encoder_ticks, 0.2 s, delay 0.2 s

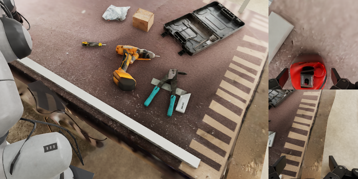R joints -14 -51 -23 -152 -4 129 -30, 345 -470 395, 49 -2 -87, -4 -100 1, 88. L joints 41 62 1 -59 -1 120 -73, 585 758 23, 0 0 -100, 92 40 0, 88. Camera -2 0 854, 50 9 -86, 30 -95 7
1889,1467,1791,315,2001,3517,1708,88,2510,2755,2060,1377,2032,3419,1220,88

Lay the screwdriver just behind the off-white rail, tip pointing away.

1889,1467,1791,315,2001,3517,1708,88,2499,2682,2058,1319,2042,3405,1246,88
